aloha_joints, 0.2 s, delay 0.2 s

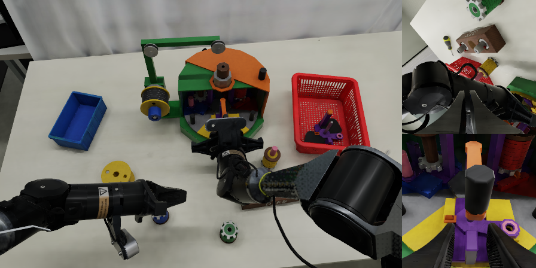R joints 51 121 -54 69 -45 -30, 387 -40 69, 87 4 -49, 4 -100 -1, 27. L joints -20 74 -21 88 -46 75, 181 61 169, 21 -86 -47, 47 51 -72, 0. Camera -6 8 716, 51 1 -86, -1 -100 -2
[-0.341, 1.295, -0.374, 1.527, -0.804, 1.303, 0.00, 0.895, 2.109, -0.945, 1.200, -0.788, -0.528, 0.28]

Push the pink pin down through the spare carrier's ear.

[-0.392, 1.372, -0.376, 1.217, -0.826, 1.108, 0.00, 0.951, 2.023, -0.825, 1.228, -0.816, -0.504, 0.28]
